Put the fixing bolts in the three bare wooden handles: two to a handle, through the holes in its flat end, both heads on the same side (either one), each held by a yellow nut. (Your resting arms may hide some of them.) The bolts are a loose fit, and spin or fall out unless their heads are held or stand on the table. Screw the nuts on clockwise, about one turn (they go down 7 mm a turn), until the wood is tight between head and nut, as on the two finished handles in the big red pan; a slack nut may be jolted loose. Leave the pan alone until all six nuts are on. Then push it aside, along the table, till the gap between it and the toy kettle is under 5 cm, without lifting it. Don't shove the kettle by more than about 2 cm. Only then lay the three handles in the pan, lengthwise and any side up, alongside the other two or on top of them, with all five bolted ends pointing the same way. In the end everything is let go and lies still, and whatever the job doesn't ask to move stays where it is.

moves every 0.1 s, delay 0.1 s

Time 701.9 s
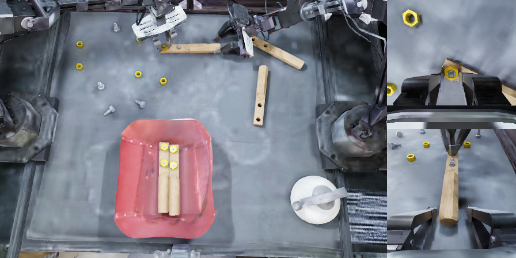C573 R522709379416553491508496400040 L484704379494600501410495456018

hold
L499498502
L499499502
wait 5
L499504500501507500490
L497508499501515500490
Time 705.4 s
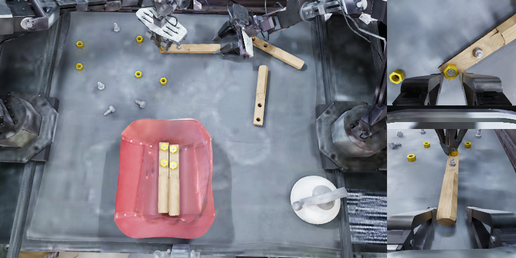C573 R522709379416553491508496400040 L485705377500600506425496566018

R497500496 L501506499500517500484
R496500494 L502506499500505500486
R496500494 L503506498499500499487
R496500495 L503506499499499499487
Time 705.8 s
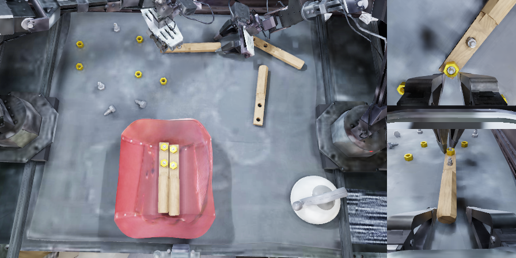C573 R523709380416553492507496400040 L484705376500600507441495581014

R497500495 L502506498
R498500497 L502506498
L503505499
L503505499
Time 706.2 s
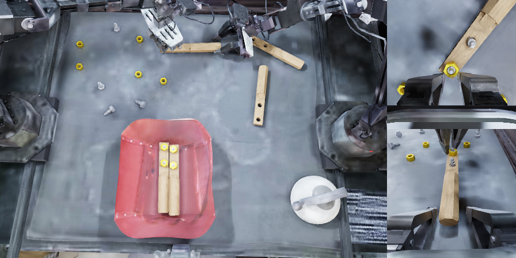C573 R522709379416553491508496400040 L484705376500600507441495581014

L502506498
L502506498
L503505499
L503505499
L502506498
L502504499
L501502499
L501500499499497500490
L500499499499496500490
L501498500499497499522
L501497500500497499522
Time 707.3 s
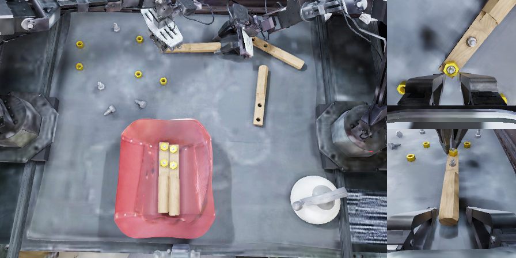C573 R522709379416553491508496400040 L484705376500600506441495581015

L501497501500497499517
L499498505500497499500
L498491505500497499500
L498484505500497499500
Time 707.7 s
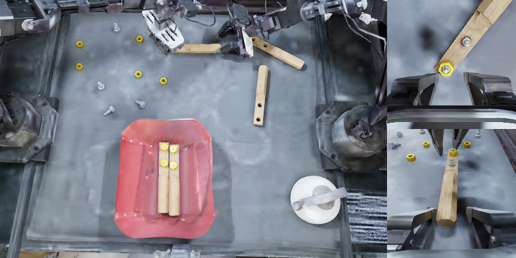C573 R522709379416553491508496400040 L485705374500600505442496581033

L497467502501491499500
L499449501502486498500
L497451491503468497500
L494463480503454496500
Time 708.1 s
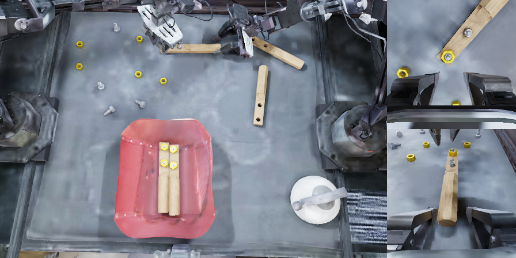C573 R522709379416553491508496400040 L483698373497600504432495573033

L490479471502446497506
L488488468502445498506
L488492468502445498506
L487493468501445498500
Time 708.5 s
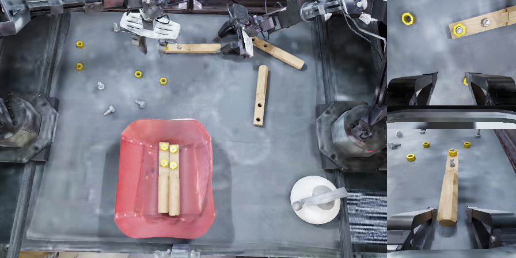C573 R522709379416553491508496400040 L478692364494600503402494517039

L487494470501447498500
L487497471501449499500
L491504480501465499500
L495508489501480499500
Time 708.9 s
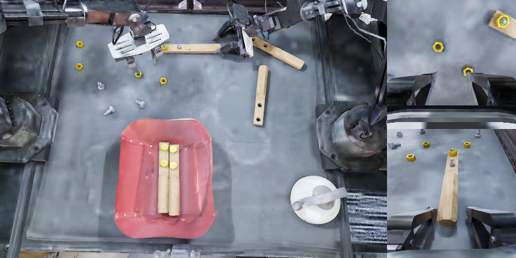C573 R522709379416553491508496400040 L472692354493600500411494455041

L497506498501491499500
L498501502501495499500
L498499502500497499500
L499498503500497499500
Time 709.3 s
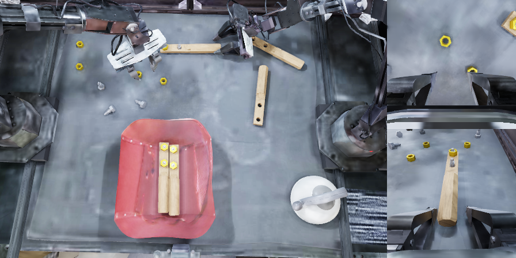C573 R522709379416553491508496400040 L471695352493600500416494447041

L499497502
L499497503501497499500
L499498503
L499498503
L499499502
